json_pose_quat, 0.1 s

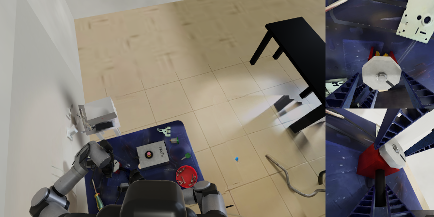R 295 171 44, 56 73 -40, 69 -14 70, 20. L 308 234 86, 0 -1 -100, 100 8 0, 83. Camera 73 -40 1272, 46 0 -89, 1 -100 1
{"right": {"position": [0.295, 0.171, 0.044], "rotation": [0.010, -0.523, -0.654, -0.547], "gripper": 0.020}, "left": {"position": [0.308, 0.234, 0.086], "rotation": [0.005, 0.678, 0.735, -0.003], "gripper": 0.083}}

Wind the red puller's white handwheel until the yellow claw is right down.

{"right": {"rotation": [0.011, -0.522, -0.654, -0.547], "gripper": 0.000}, "left": {"position": [0.309, 0.236, 0.086], "rotation": [0.002, 0.826, 0.563, -0.002], "gripper": 0.084}}
